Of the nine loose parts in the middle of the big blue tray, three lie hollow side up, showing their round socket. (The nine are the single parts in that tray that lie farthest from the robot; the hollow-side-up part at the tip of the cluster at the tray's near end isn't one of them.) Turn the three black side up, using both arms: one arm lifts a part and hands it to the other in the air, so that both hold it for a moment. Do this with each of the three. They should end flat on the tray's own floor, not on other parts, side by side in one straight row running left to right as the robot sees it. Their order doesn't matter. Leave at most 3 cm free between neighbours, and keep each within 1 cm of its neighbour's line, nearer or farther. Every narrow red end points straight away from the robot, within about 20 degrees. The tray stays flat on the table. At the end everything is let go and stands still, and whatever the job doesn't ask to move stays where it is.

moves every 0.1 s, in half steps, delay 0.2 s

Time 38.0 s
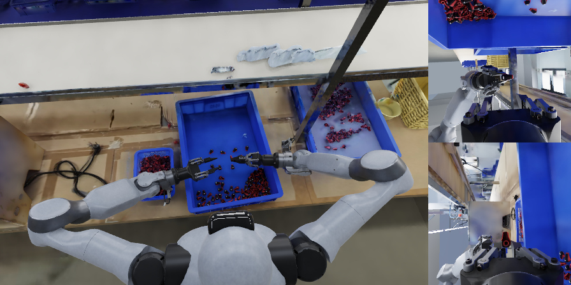C562 R517759367401512509512599499016e628680319 L506752361594507534465500594041e376696288

R479476483493504516500 Le497524490
R490486493497502508500e509516493
R496496496e509512491
hold
hold
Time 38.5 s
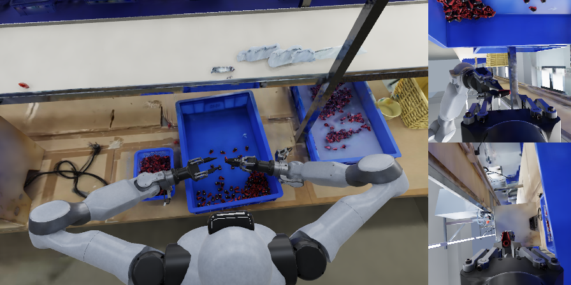C562 R510751362402491516489599491016e630687319 L505752361594505535465500594041e376699286

hold
hold
hold
hold
hold
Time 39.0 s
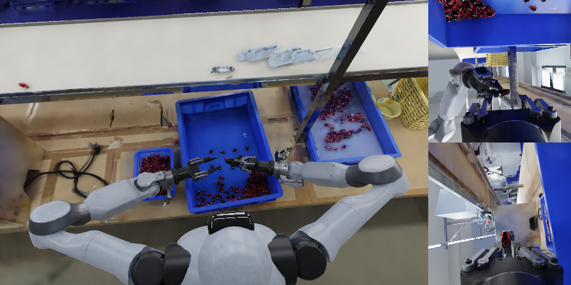C562 R510751362402491516489599491016e630688319 L505752361594505535465500594041e376700287

L516502503
L530502508
L538500509
L533500510
L526500508
L520500507
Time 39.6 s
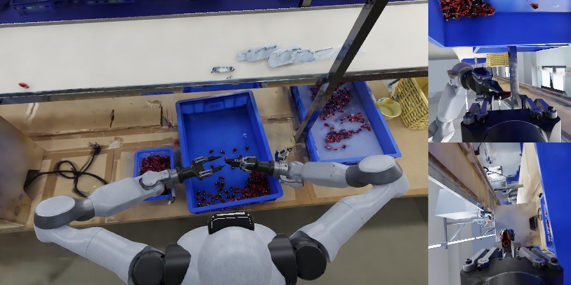C562 R510751362402491516489599491016e630688319 L511752363594505535465499594041e378700291

L514500505e504512506
L510500503e502512502
L504500502498500500494
L500500502500500500494
L500498500500500498488
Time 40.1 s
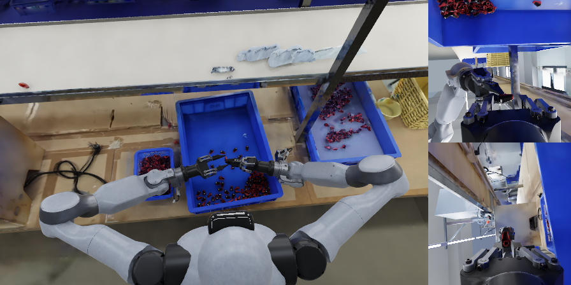C562 R510751362402491516489599491016e630688319 L515752364594505534466500594041e379702294

L502498500500500498488
L502500500500500500488
L500498500500500500488
L500498500500500500488
L500498500500500500494
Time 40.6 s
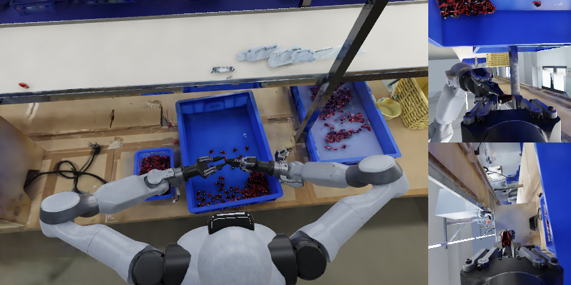C562 R510751362402491516489599491016e630688319 L515752364594505534466500594026e379702295

R502500502500500500522 L500500500500500500494
R502500502500500500522 L500500500500500500494
R506496500500500500516 L488492497500500500504
R510494499500500500505 L476484494
R522490498 L463502510497502516500
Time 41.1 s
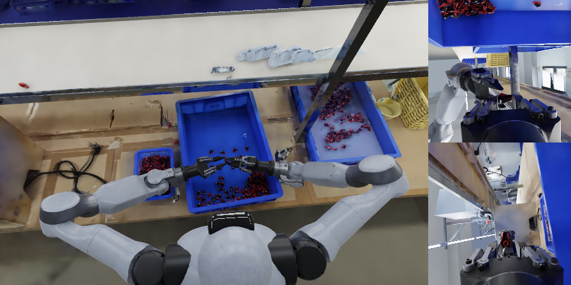C562 R511751362402491516489599490034e630688318 L514752364594505534466500594026e379701294

R530488494 L458522525494504530500
R546484495e533498450 L477544543493506544500
R557484494e536500442 L501570546490508553500
R562490496500502500506 L516570537490510555500
R562496498500500500506 L512568533490510555500
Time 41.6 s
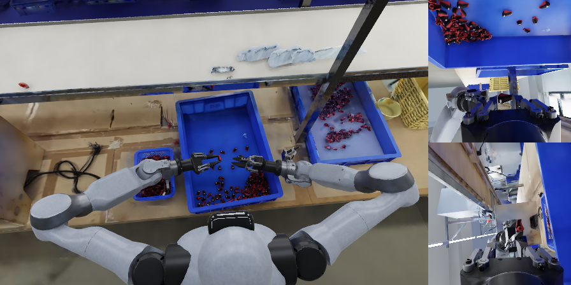C562 R519748361402491515490599490036e635687311 L508759368590531529470498595026e379695293

R550508499500500500505 L512566529490512555500
R538516503 L512568527488510557500
R522518501e493490512 L512570525488510557500
R510516501e489488521 L512572523490512557500
R502508500 L510580523490510555500
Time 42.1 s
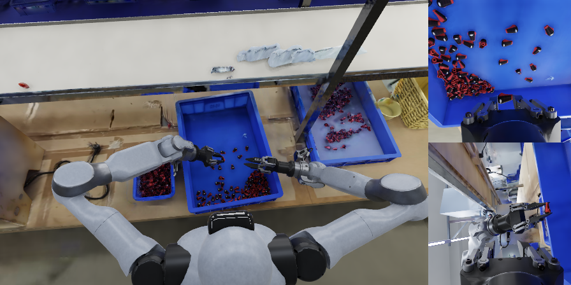C562 R530748360402491515489599491041e640688302 L511777374567572517480496598026e393684313

L511584521490508555500
L507586519491508547500e654482567
L507586513491506538500e643496550
Re491488511 L493564516499502522500
Re491486511 L497544510499500508500
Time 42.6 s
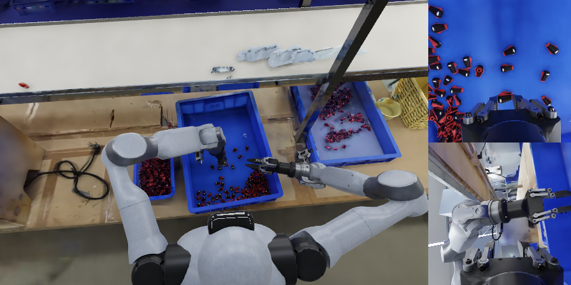C562 R532750360402491515490599490041e639687305 L514800377523597502492500600026e430676336

L494536506
L498536502
L496530502
L498526500
L498518502
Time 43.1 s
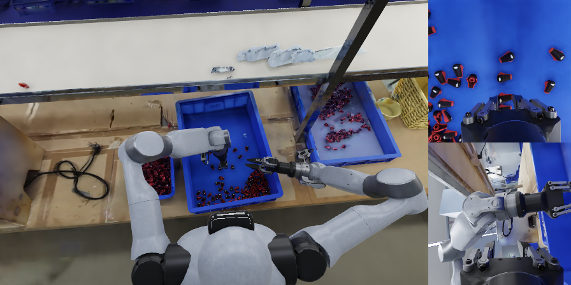C562 R532750360402491515490599490041e638686306 L514811379516599501492500600026e440680340

L498514500
L498508502502500500514
Re493490508 L498506500502500500512
Re493490508 L498504498500500500509
L499504492e508496501
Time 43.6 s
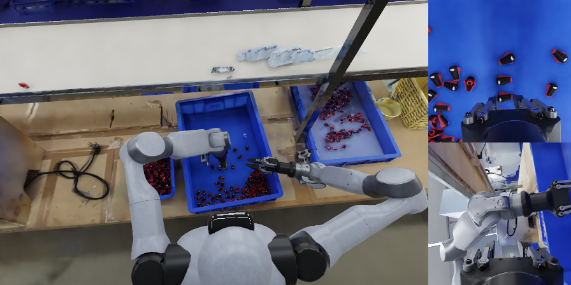C562 R532750360402491515490599490041e638685306 L514813379516599502492500600029e441682341

L498504494
L498504496
L498504496
L498504496
L498504496
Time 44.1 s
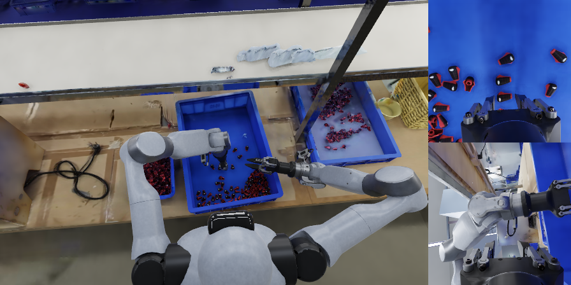C562 R532750360402491515490599490041e637685307 L514813379517599502491499600037e441681340

L498504498
L498504498
L498504498
L498504498
L498504496
L498504496
L496488496
L494472496
L484432495
L476398494
L465376484
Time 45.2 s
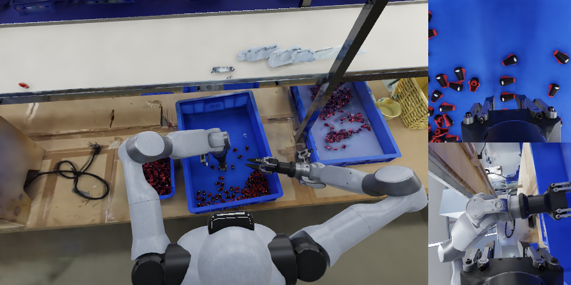C562 R532750360402491515490599490041e637684307 L513812378516599501492500600037e441680340

L454368471e460382435
L450382467e469384430
L446400470
L460436475
L477458486e499452462
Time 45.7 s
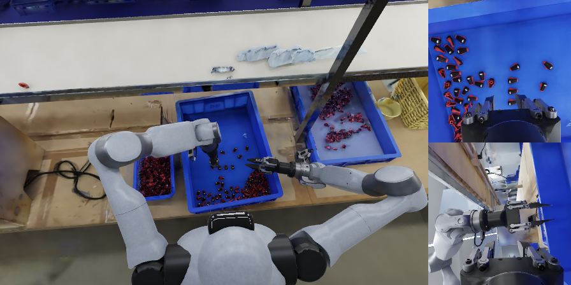C562 R532750360402491515490599490041e637684307 L503784371516599501492500600038e431656327

L490480493e511468481
L494490504
L500498504
L500496504
L502496504
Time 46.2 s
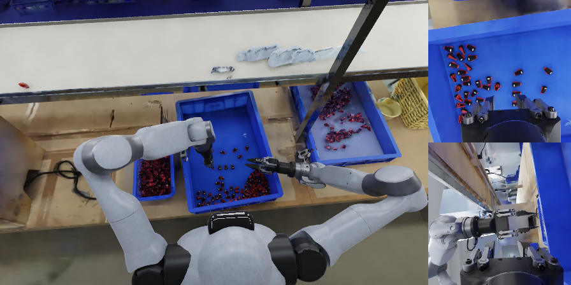C562 R532750360402491515490599490041e637684307 L497775367516599501492500600038e428647320

L502496504
L502498504
hold
hold
hold
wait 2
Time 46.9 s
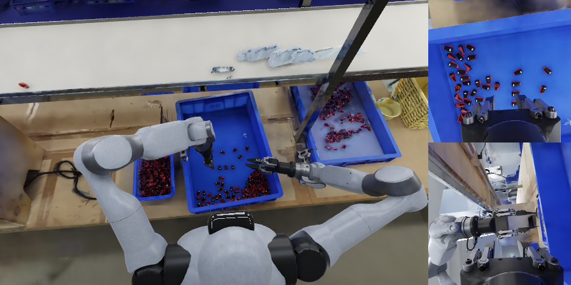C562 R532750360402491515490599490041e637684307 L497774368516599501492500600038e428647320

hold
hold
hold
hold
hold
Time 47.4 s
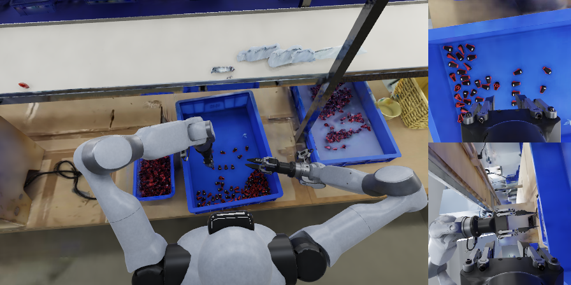C562 R532750360402491515490599490041e637684307 L497774368516599502492500600038e428647320

hold
hold
hold
hold
